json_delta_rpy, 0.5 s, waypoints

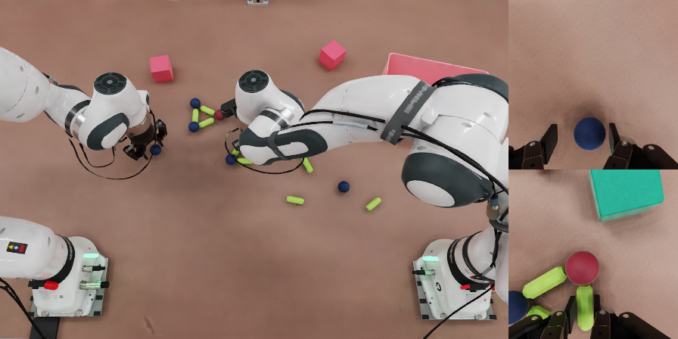R 357 18 19, -1 0 -100, 51 -86 0, 24. L 346 336 24, -1 1 -100, 72 -69 -1, 60. Camera -107 9 1032, 36 1 -93, 1 -100 0

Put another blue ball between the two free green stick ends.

{"right": {"position": {"x": 1.3, "y": 1.2, "z": 7.4}, "rotation": {"roll": 0.1, "pitch": 0.0, "yaw": 0.0}, "grip": 0.40}, "left": {"position": {"x": 3.9, "y": -6.2, "z": -2.5}, "rotation": {"roll": -0.2, "pitch": -0.2, "yaw": -0.1}, "grip": 0.67}}
